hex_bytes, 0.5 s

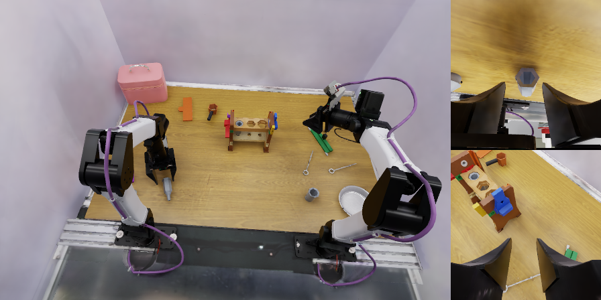R 312 639 551, -66 37 65, 70 0 71, 39. L -218 810 393, 3 99 -15, 97 1 25, 56. Camera 843, 1 84 54, 100 -2 0

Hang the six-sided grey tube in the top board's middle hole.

8008008008008008008A28077FF8398008008005CC
